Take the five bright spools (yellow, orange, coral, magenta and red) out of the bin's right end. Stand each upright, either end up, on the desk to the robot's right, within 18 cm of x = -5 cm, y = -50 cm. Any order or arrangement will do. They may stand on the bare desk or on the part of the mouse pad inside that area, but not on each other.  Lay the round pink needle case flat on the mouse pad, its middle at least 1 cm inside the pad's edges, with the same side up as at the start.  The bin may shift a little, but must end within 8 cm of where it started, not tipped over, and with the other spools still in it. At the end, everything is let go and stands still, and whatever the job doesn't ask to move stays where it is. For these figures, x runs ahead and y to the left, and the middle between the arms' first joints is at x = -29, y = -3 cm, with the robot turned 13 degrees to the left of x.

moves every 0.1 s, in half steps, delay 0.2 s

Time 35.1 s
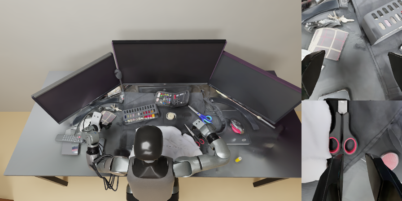C558 R571765349502598520581487557025e576706302 L424745362527563573595497468082e423737297

R416484552530502521500
R414482552531502523500
R418480550529504523500
R420478549529504523500
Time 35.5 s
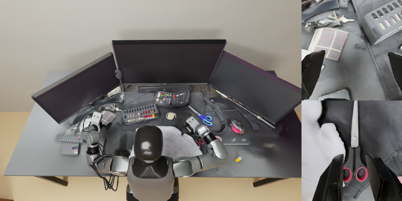C558 R559766356492594534584487553025e575713304 L424745362527563573595497468082e423737297

R416478550529506523500
R419480547528506521500
R421478545528508521500
R421478545528510521500
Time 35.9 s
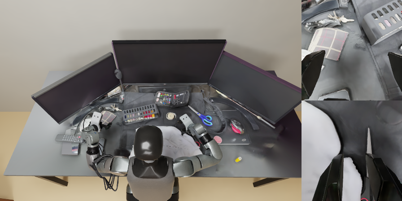C558 R545766363483587547587491548025e571723307 L424745362527563573595497468082e423737297

R420478543526510522500
R422478543526512520500e465536519
R421478545528516517500e460536517
R418480541526516518500
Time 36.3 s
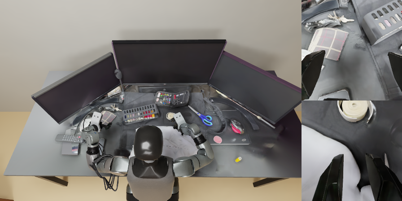C558 R534766369479579558591494541025e564732310 L424745362527563573595497468082e423737297

R413488534524516518500
R417490533523518516500
R421492533523518514500
R430496527522518508500
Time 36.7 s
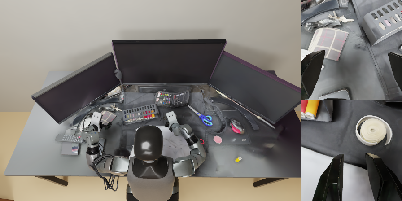C558 R519767374479571568595498531025e556738312 L424745362527563573595497468082e423737297

R438496519519516507500
R444494516518512507500
R453492513516510507500
R459492511513508506500
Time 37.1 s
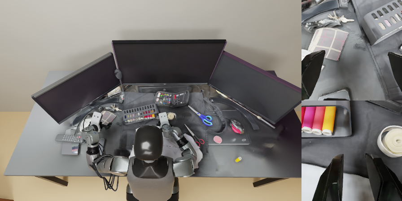C558 R509770376485565575598498521025e547744313 L424745362527563573595497468082e423737297

R465488508511504506500
R471488507509502506500
R471484507507502507500
R469486506508502509500
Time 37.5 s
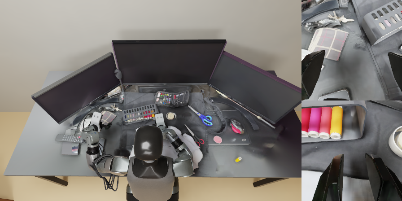C558 R506772377489562578599497517025e542746312 L424745362527563573595497468082e423737297

R469486506507502507500
R469482506510502508500
R472484505507500507500
R477478506510500508500
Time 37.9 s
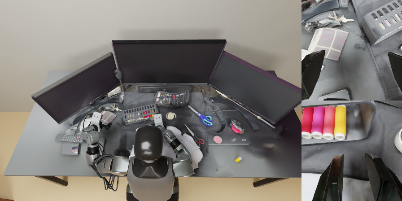C558 R503774377491562578599497514025e540746312 L424745362527563573595497468082e423737297

R480480504507498507500
R480476504508498509500
R480478504505498507500
R480478504505498507500
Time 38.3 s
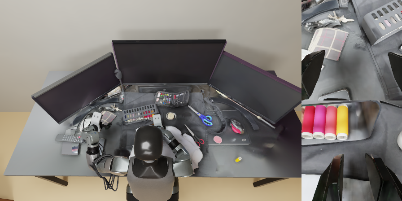C558 R503774378491561579599497514025e539747312 L424745362527563573595497468082e423737297

R483478505505498507500
R487480504505498507500
R491484504503498506500
R494490503
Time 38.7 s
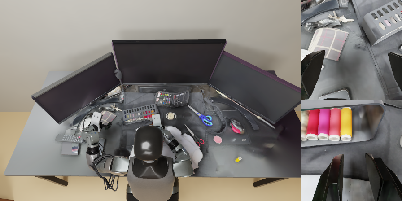C558 R501773378490559580599498514025e539747312 L424745362527563573595497468082e423737297

R496496501
hold
hold
hold
